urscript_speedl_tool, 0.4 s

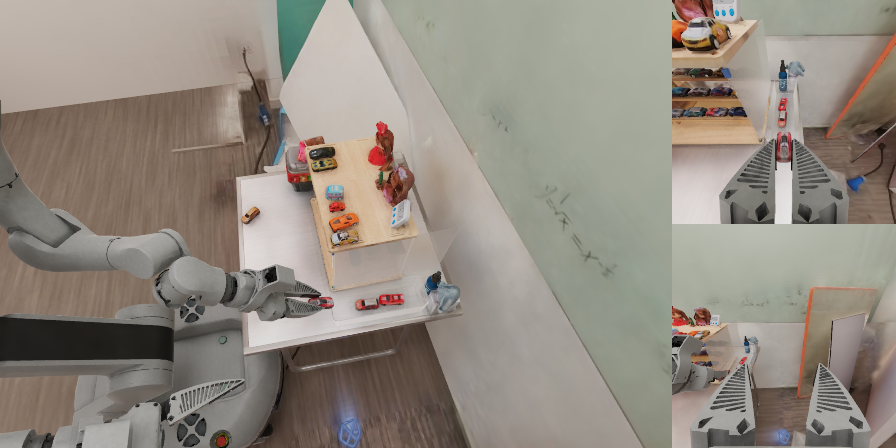R -153 650 26, 92 37 16, 18 -1 -98, 119. L -48 835 296, 67 73 15, 21 0 -98, 27. Camera 963, 0 85 53, 100 0 0

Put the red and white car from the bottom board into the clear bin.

speedl(in_tool([0.000, 0.000, 0.000, 0.00, 0.00, 0.00]), a=5) # right
rq_move(2) # right
speedl(in_tool([0.086, -0.010, 0.081, 0.03, -0.21, -0.02]), a=5) # left
rq_move(228) # left
